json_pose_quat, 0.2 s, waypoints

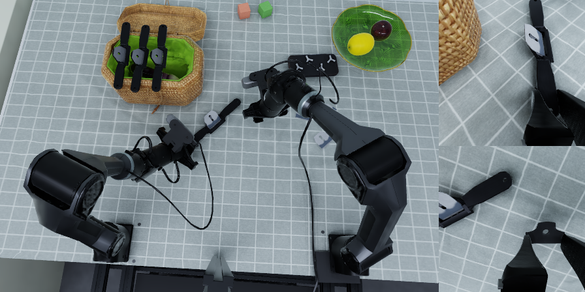R 356 -80 46, 9 6 -99, 35 -94 -2, 43. L 277 123 13, 52 -48 -71, -69 -73 -1, 24. Camera -4 32 878, 30 1 -95, 5 -100 0
{"right": {"position": [0.356, -0.080, 0.046], "rotation": [0.021, -0.983, -0.175, -0.049], "gripper": 0.043}, "left": {"position": [0.277, 0.123, 0.013], "rotation": [0.135, 0.858, -0.344, 0.356], "gripper": 0.024}}

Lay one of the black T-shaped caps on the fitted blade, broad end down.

{"right": {"position": [0.345, -0.020, 0.050], "rotation": [0.063, -0.942, -0.275, -0.179], "gripper": 0.038}, "left": {"position": [0.277, 0.122, 0.013], "rotation": [0.135, 0.858, -0.345, 0.357], "gripper": 0.000}}
